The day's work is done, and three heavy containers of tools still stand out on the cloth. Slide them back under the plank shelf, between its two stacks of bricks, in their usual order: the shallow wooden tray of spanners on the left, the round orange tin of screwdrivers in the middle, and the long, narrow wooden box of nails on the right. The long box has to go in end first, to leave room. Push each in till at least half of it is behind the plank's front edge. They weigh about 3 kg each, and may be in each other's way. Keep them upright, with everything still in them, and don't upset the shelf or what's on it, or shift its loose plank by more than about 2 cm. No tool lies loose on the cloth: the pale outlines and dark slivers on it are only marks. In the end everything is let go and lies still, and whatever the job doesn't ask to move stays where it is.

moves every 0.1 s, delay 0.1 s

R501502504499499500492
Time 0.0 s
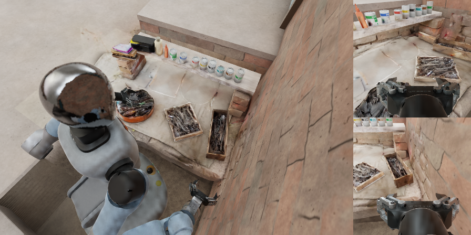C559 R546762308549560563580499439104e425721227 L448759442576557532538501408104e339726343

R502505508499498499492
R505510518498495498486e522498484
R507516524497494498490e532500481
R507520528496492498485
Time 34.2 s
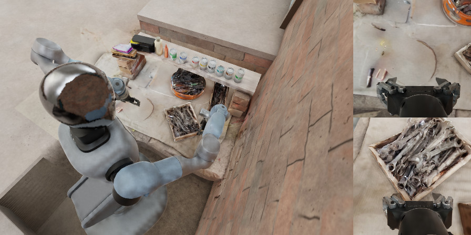C559 R543815413472595514534496594087e536706326 L430784447509596526595500468104e347664437

R478497507502501502500
R474497508502501502500
R468498510502501503500
R464498510503500504500
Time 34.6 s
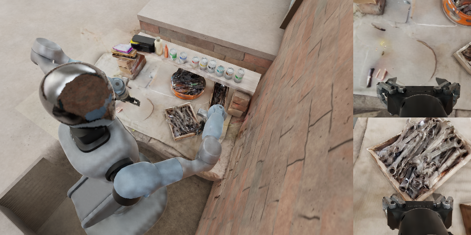C559 R540815413474595515538496592088e538706323 L430784447509596526595500468104e347664437

R464498509503500505500
R466499506502501505500
R461499508502500506500
R455498509502499507500
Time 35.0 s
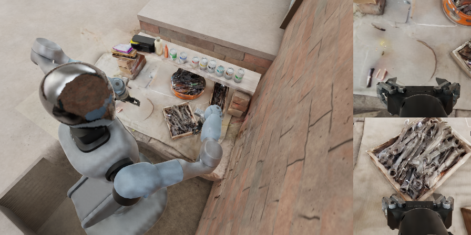C559 R537815414475595517543495590089e539707320 L430784447509596526595500468104e347664437

R449497511502499507500e494514497
R445496512503499508507e494515496
R437496513503500508500e493518494
R438497513504499509500e493516496
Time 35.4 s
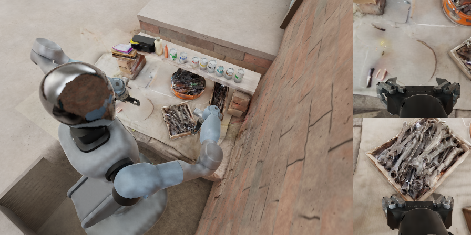C559 R535814414475595519546495589088e539708318 L430784447509596526595500468104e347664437

R435495514504499509500
R454496508502499506500
R471496505502501504500
R473497504502501504500
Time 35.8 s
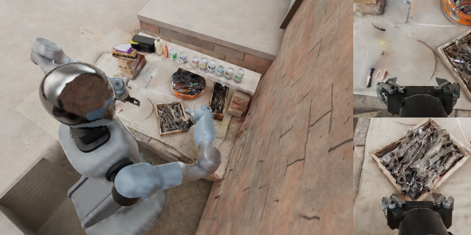C559 R519813418469592522548495587089e537712317 L430784447509596526595500468104e347664437

R468497506502501504500
R465497508502501505500
R459497510502502505500e492513499
R456497511503501505500
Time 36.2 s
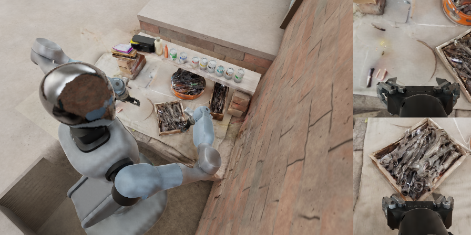C559 R518813418470592524552495585088e537714315 L430784447509596526595500468104e347664437

R440496516504502507500e489519499
R441497513504499508500
R458495509502499506500
R471495507502501504500
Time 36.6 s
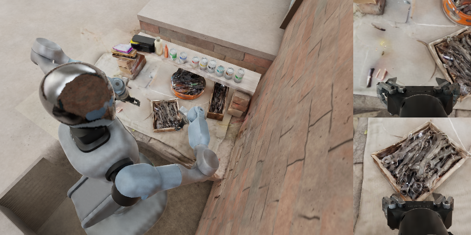C559 R506813422467590528556495583089e535718315 L430784447509596526595500468104e347664437

R471497508502502504500
R468497509502501504500
R468496509502501504500
R466496509502501504500
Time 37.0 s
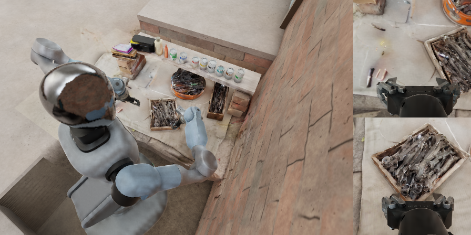C559 R501813424467589531560495580090e533720314 L430784447509596526595500468104e347664437

R467497509502501504500
R470498509502501504500
R474497509503501504500e493508503
R470497513503501504500
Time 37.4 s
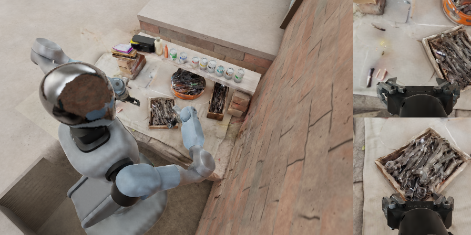C559 R494812427465588533563496577089e532722315 L430784447509596526595500468104e347664437

R471496511502501503500
R473496511502501503500
R474494510503501504500
R468495516504502504500e489509506
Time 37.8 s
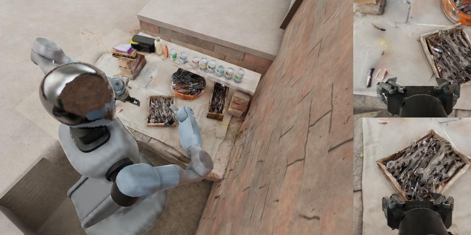C559 R489812429465587535565496576089e530724316 L430784447509596526595500468104e347664437

R464496517504501504500
R472495514503501503500
R480496512502502503500
R481496511502501502500
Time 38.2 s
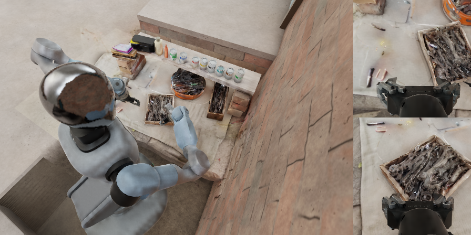C559 R481812434464584539568496573089e526727318 L430784447509596526595500468104e347664437

R482496509
R483497509502500502500
R483498508502500503500
R484498508e498498507
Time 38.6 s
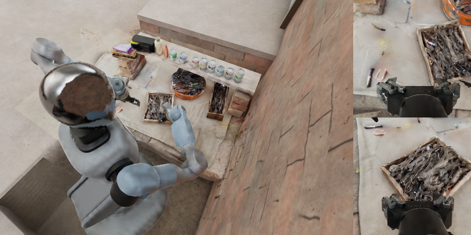C559 R478812437464584541570495571090e524728319 L430784447509596526595500468104e347664437

R484499507e499496508
R487499505501499501500
R487498505
R487498505
